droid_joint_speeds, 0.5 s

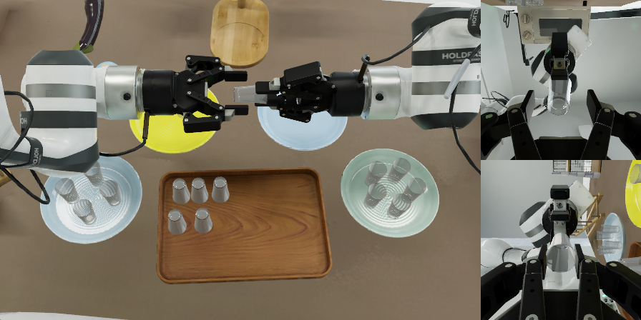R joints 15 15 0 -127 98 97 -53, 475 -18 194, -8 100 0, 0 0 -100, 33. L joints -22 9 -1 -134 -109 104 -34, 475 12 196, 8 -100 0, 100 8 1, 67. Camera -16 3 850, 49 1 -87, 6 -100 2

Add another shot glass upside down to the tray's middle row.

[0.00, 0.00, 0.00, 0.00, 0.00, 0.00, 0.00, 1.00, 0.00, 0.00, 0.00, 0.00, 0.00, 0.00, 0.00, 0.28]
